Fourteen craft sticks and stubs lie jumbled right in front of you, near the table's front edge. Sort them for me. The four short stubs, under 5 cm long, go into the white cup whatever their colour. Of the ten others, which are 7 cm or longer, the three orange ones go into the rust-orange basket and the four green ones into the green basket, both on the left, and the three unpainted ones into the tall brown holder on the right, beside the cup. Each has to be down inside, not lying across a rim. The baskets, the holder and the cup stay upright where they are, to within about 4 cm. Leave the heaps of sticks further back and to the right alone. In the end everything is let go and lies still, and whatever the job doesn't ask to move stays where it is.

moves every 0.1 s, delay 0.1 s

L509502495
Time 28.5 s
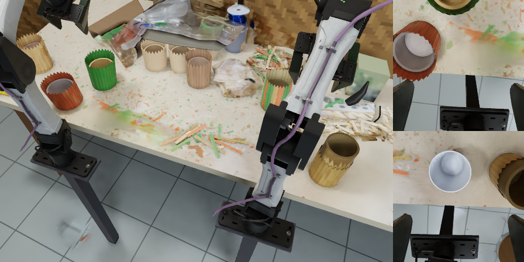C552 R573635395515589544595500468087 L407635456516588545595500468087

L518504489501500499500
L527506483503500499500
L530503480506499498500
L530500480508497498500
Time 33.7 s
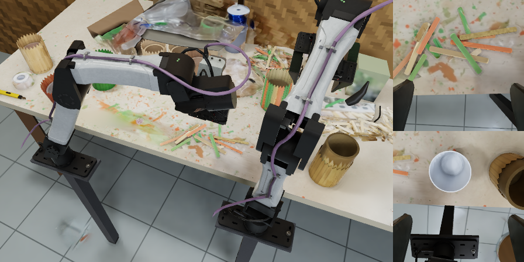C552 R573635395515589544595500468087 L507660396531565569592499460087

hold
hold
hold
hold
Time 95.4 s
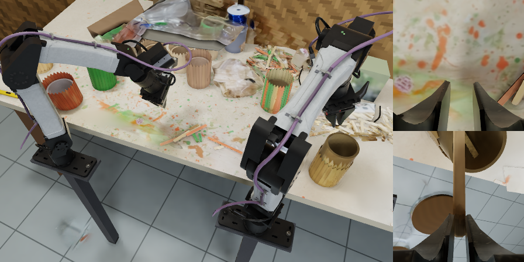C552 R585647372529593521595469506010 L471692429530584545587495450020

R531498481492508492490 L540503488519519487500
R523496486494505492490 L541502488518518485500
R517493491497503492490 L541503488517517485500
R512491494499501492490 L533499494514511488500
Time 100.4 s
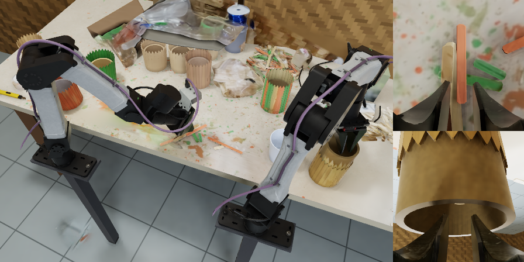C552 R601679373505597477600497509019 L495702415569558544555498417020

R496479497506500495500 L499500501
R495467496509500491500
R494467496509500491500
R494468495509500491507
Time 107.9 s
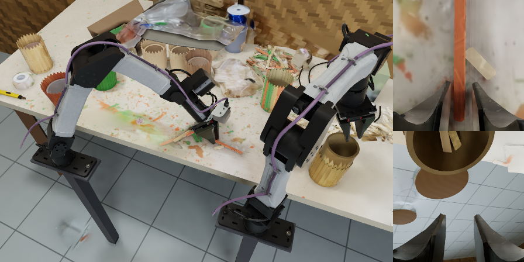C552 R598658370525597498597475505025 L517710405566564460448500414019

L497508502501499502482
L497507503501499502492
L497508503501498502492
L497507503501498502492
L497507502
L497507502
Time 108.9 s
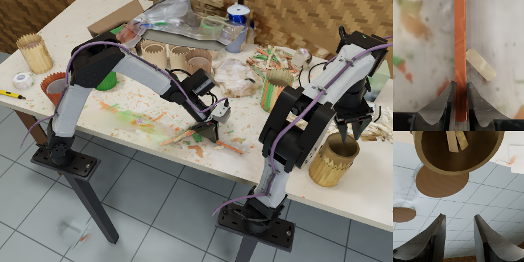C552 R596660370524597497597476508025 L517710405566563460448500414009

R486503514504490501500 L494449506505496496492
R485505514504489502500 L492443505505496496492
R484505515504488502500 L485436504505495496492
R484505515504488502500 L478435504505494497492
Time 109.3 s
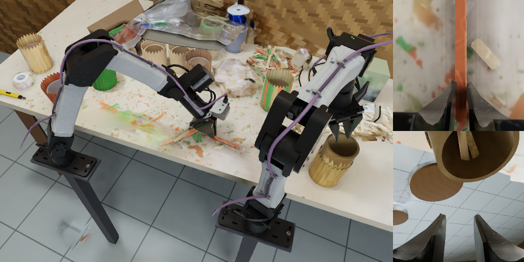C552 R591661372524597500596476514025 L515705407567567466452504412009

R483505516505487502500 L471436504505493499492
R488504514504489502500 L476448502503495499492
R487504514504488502500 L472454502503494500492
R485505516504487503500 L466458502503493502492
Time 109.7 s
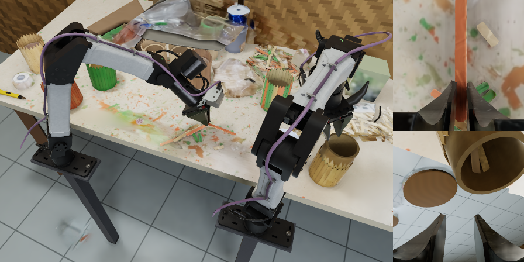C552 R587662375522597504595477523025 L509692410568569475458509410009

R482506516504486503500 L463457502503492503492
R478507518505484504500 L463452504503491501492
R476509519505482504500 L462454504503491501492
R473510521506480505500 L458459504503491502492
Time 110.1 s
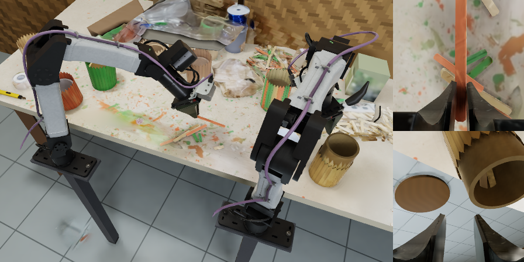C552 R581665378519598508592479533025 L499685413565574484464511407009

R473510522506479505500 L457462503503491503492
R473510523506479506500 L456464503503490504492
R472510523506478506500 L455465502503490504492
R472510523505478506500 L454466503503489504492
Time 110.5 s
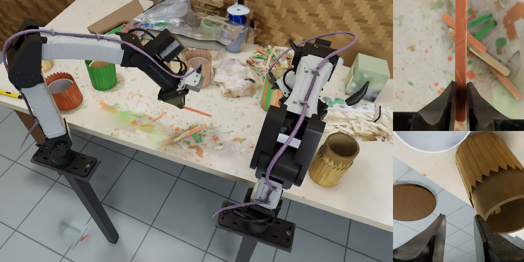C552 R573668382513598513585482549025 L488679417561579494472514405009

R471510522505478506500 L454466503503489503492
R471510522505478507500 L454468503503489503492
R471510522505477507500 L454469503503489504492
R471510522505477507500 L453470502503489504492
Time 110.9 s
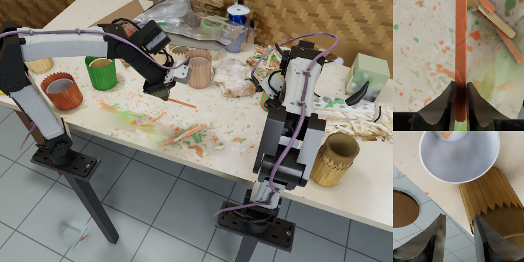C552 R565672387505599517575485565025 L476673420555584504482517403009

R470510522505477508500 L453470503503489504492
R469511522504477508500 L454468504504489503492
R469512522503477508500 L455467504504489502492
R469513522502476508500 L456466504504489502492
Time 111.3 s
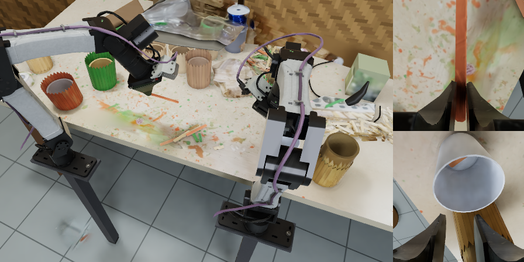C552 R557675391496598520561487578025 L463671423545589511490518402009

R469515521501476509500 L457465504505489502492
R469517521500476509500 L456466504505489502492
R468517520500476509500 L455468503505489502492
R467517520500476509500 L454470503504489502492
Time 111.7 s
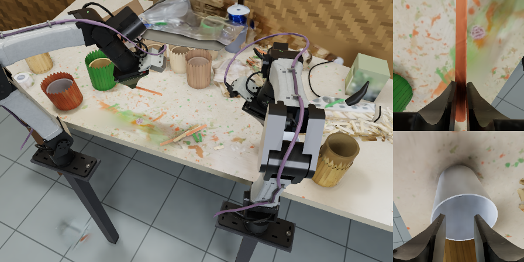C552 R550678396487597518544489589025 L450667427535592519500520402009

R467516519499477509500 L455471503504489502492
R467516519499477509500 L455472503505490503492
R467515520499477509500 L455473502505491503492
R467513522500477509500 L454474502505491504492
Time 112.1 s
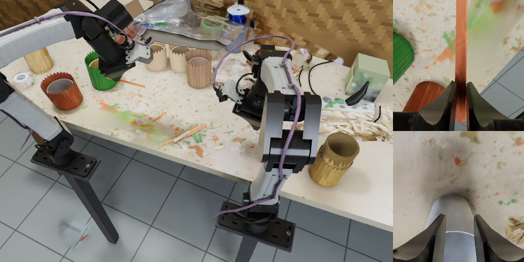C552 R542683400478597512526494596025 L438663432525594525512523403009

R467510523500477510500 L454474502505492504492
R467508525501477510500 L455475502505492504492
R467508524500477510500 L455476502505493504492
R466510522499477509500 L455477502505493504492
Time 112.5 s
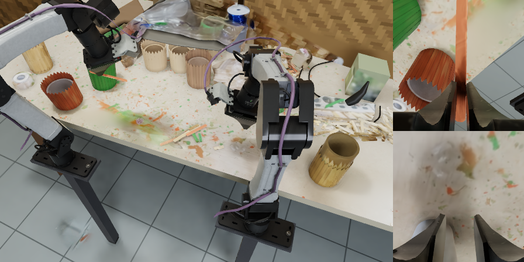C552 R534688405471596504506497600025 L424661436513595528522525406009

R466511520499478509500 L455478501505493504492
R466511518498478509500 L456479501506493504492
R466511517497479509500 L457480501506494504492
R466511516496479509500 L458481501506494504492
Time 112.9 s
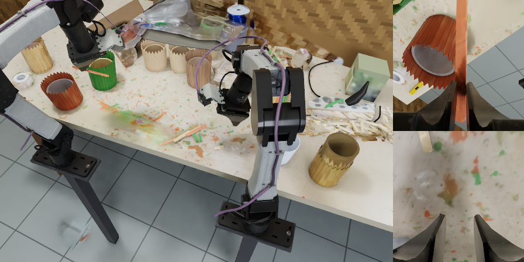C552 R527691411467594498487498599025 L410660440502596529531527409009

R466512512494479508500 L458482501505494505492
R467512509493480508500 L459484502505495505492
R467513507492480507500 L460486503505495505492
R468513505492481507500 L461489504505495506492
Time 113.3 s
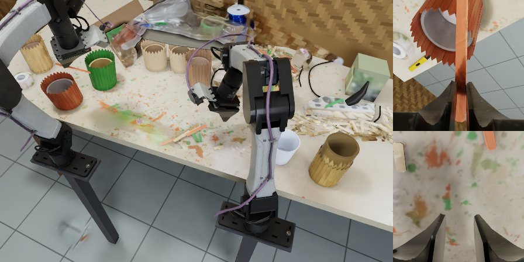C552 R519695418465593490469498595025 L396659443492595529539530413009

R469513503491482507500 L464491506504496506492
R476510498491486506500 L476492504504498504492
R479509497491488506500 L480494505505499503492
R480509495491489505500 L483495506506499502492
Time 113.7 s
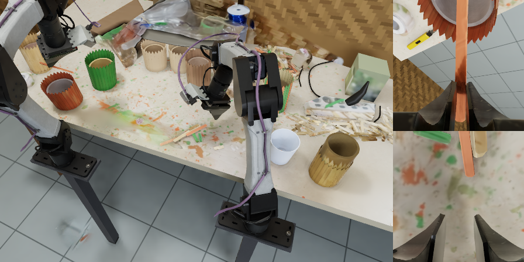C552 R512699423465592483455500590025 L384660444483595525544530415008

R480509496492489505500 L482497506506498502492
R482509494492491505500 L486497505506499502492
R484508492492493504500 L490497505506500502492
R486507493492494504500 L492497504506500502492
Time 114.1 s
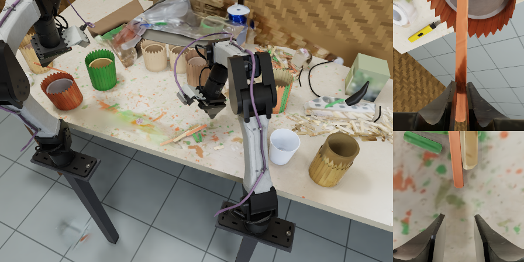C552 R509701424465591479449500586025 L378661446480595525546531417009

R486507493492495504500 L493497503506500501492
R486507492492495504500 L493497503506499501492
R486507492492495504500 L493496503506499501492
R486507492492495504500 L494497503506500501492
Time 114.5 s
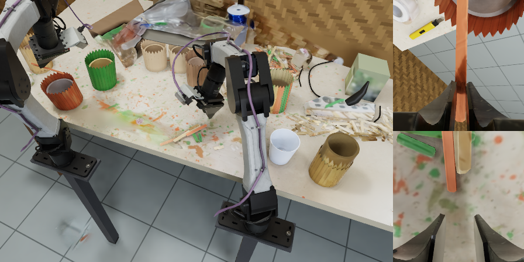C552 R507701426465591477446501584025 L376663446478594524547532418009

R487507492492496504500 L495496502506500501492
R488506490492497503500 L497494502506500501492
R490505489492497503500 L499492502506501500492
R491505489492497503500 L501492501506501500492
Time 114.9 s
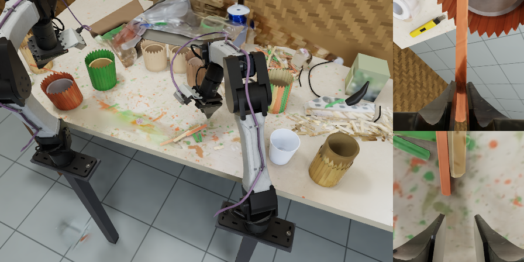C552 R506702426466591476445501583025 L374664447476594524548533418009

R492505489492498503500 L501492500506501500492
R492506489492498503500 L501492500506501500492
R493505490494498503500 L501492499506501500492
R495501492496498502500 L502491499506501500492
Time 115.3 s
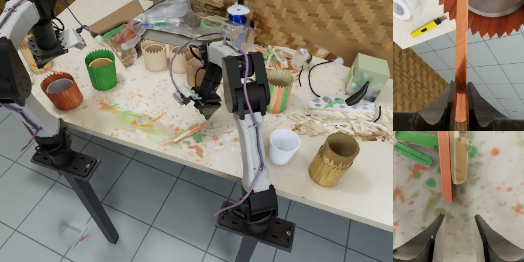C552 R504703425465589472444504583025 L374664448476594524547533419009

R497499496 L502492499505501499492
R499499499 L501494500503501499492
L501498500
hold
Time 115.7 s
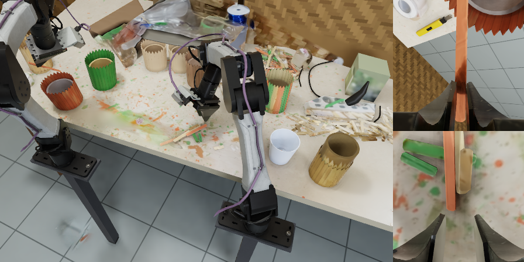C552 R503703424464588469443505582025 L374662447476593529547537420009

hold
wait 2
R503509498497501499500 L501510503495500499492
R504517495494501498500 L501521506490500499492
R505523493492501498500 L501533508484500499492
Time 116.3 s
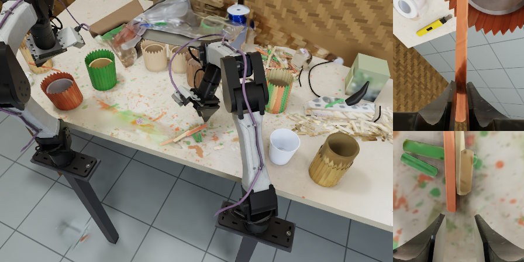C552 R503704423464588468443506582025 L373663447476593527547536419009

R505523492492501498500 L501541509480500499492
R504516495495501498500 L501542506480500499492
R504509496497501499500 L501541504480500499492
R504508497497501499492 L501536500482500499492
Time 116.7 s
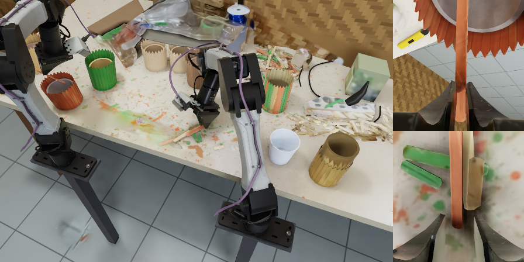C552 R504710421465586462443512581025 L373675450477597509547519414009

R504508497497501499492 L501533498483500499492
R504508497497501499477 L501527497486500499492
R505507496497501498482 L501523495487500500492
R505507496498501498493 L501515495491500500492
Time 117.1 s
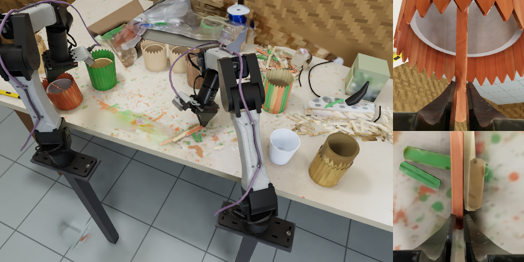C552 R503710422465585462443512581003 L373684451477597495547506412009

R506509495497501498500 L501510495493500500492
R504492500503501499500 L501506494494500500514
R502478504507501500500 L502506494494499500511
R498467505508504501500 L502503494496499500509
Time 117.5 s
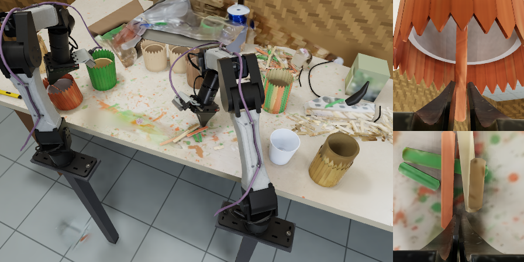C552 R503710421465585462443513581000 L373686451477597492547504412015

R495455508510507502500 L502500494497500500500
R486452508510515503500 L502494495500500500500
R478454506509521503500 L501489496502500500500
R470463504508525504500 L502482496506499500500
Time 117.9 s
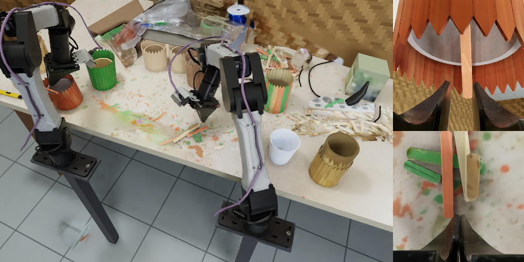C552 R503704422462587467449510585000 L373687451477597492547504412019

R465472504507527505500 L502476496508499500500
R464478507508529506500 L501473495510499500500
R464479511509530506500 L501473494510500500500
R464479514510531507500 L501475493509500500506
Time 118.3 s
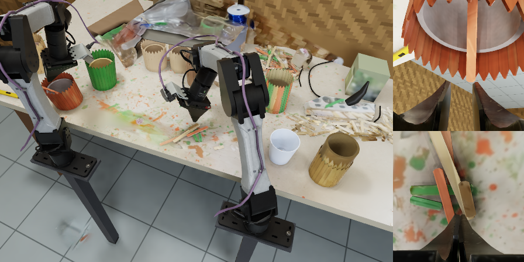C552 R495701419457587477469510595000 L373680451477597502547512413019

R462479516512531508500 L501477493509499500506
R462481517512531508500 L501480492508499500507
R462482518513531508500 L501481492507499500500
R465484522514529507500 L501484492505500500500
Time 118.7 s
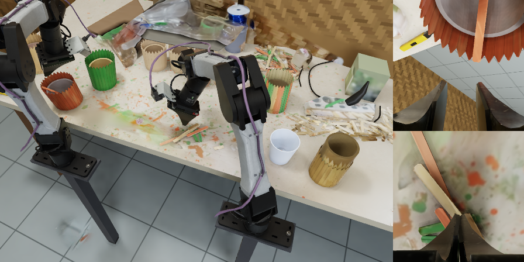C552 R485702417452587490495509599000 L373673451477596513547523415027

R470484523514527506500 L501488493504500500500
R475483525514524506500 L501490493
R481479525514518506500 L501493493
R484478525514515505500 L501495494
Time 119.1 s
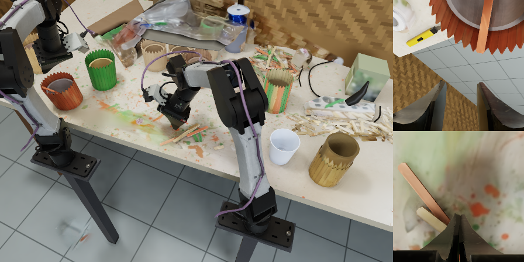C552 R478706416452587500515508598000 L373670451477596518547527416027

R486478523515513505500 L501496494
R486479521514512505500 L501496494
R486480519514512505500 L501496494
R486479521514512506500 L501496494
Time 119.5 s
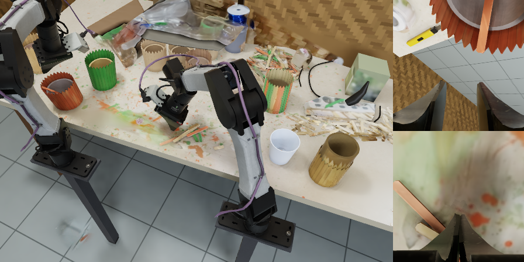C552 R476708417453588506525506597000 L373670451477595518547527416027

R486479521514511506500 L501496494
R487476522514509506500 L501497495
R488474522514507506500 L501498497
R490473521513505505500 L501498499
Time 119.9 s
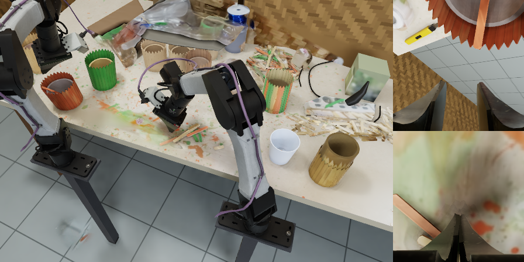C552 R475709417453588511531505595000 L373669449477596517547527416027

R491473520513504505500
R491473519513504505500 L500498501
R491473519513504505500 L500498502
R491475517511503505500 L500499502
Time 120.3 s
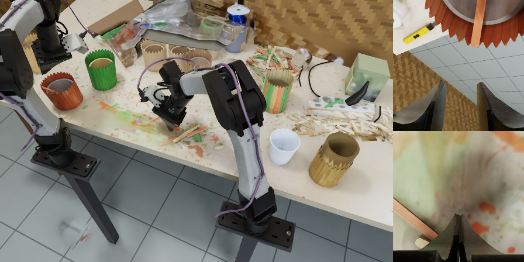C552 R474708418453587514533503594000 L373669449477596517547526416027

R493482514509502504500
R496491509505501503500
R498498505
hold
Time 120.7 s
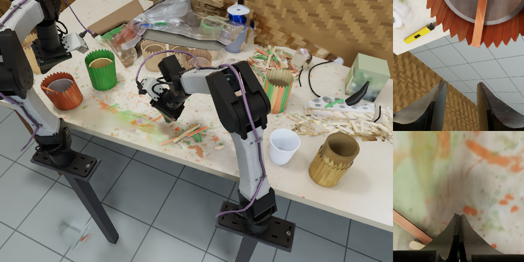C552 R472703422450584523536496593000 L373669449477596517547526416027

hold
R501501499
R501501499
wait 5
R501497499500507502514
R502494499500515504506
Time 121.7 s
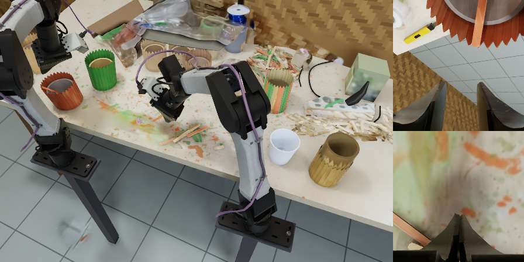C552 R472703422450583523536496593001 L373669449477596517547526416027

R502490500501522505500
R499484504503526507500
R497483506505527508505
R498484506505528508505
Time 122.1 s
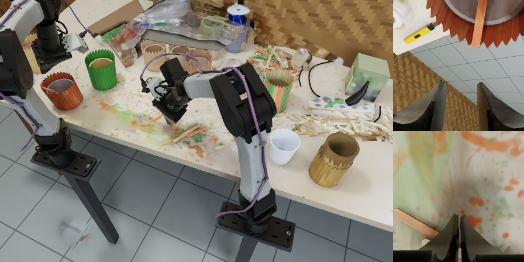C552 R474702420452582531552499585002 L373669449477596517547526416027

R499486506505529507505
R500486506506529507500
R500487505506530507500
R501487505507530507500
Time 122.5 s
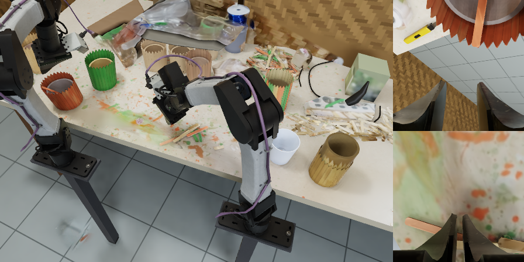C552 R474699419458579544572500569005 L373669449477596517547526416027

R502487506508531507500
R503488505508531507500
R504488505509531507506
R505489504509531506506
